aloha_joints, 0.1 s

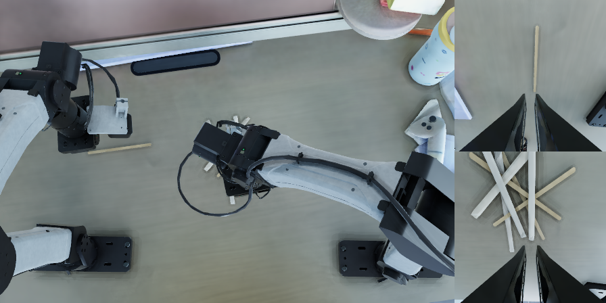R joints 63 103 68 -54 1 51, 147 -27 41, 1 1 -100, 21 -98 0, 19. L joints -3 82 53 -60 2 78, 230 291 74, 1 -3 -100, -99 -15 0, 16. Camera 1 -1 856, 25 2 -97, 2 -100 -2
[-0.061, 1.439, 0.932, -1.055, 0.028, 1.357, 0.16, 1.096, 1.804, 1.183, -0.936, 0.009, 0.886, 0.19]

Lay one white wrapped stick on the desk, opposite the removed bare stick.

[-0.061, 1.439, 0.932, -1.055, 0.028, 1.357, 0.16, 1.085, 1.818, 1.279, -1.032, 0.005, 0.842, 0.18]
